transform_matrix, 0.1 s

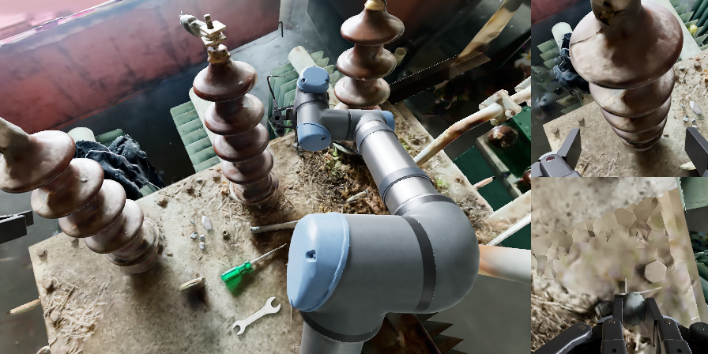R 722 -188 21, 0 0 -100, 99 12 0, 22. L 374 345 433, 49 2 -87, 1 -100 -2, 87. Camera 250 -44 857, 39 -3 -92, -4 -100 2
right matrix: -0.123 0.992 -0.004 0.722 0.992 0.123 -0.002 -0.188 -0.002 -0.004 -1.000 0.021; gripper: 0.022
left matrix: 0.874 0.009 0.486 0.374 -0.001 -1.000 0.021 0.345 0.486 -0.019 -0.874 0.433; gripper: 0.087

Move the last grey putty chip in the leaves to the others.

right gripper: 0.000
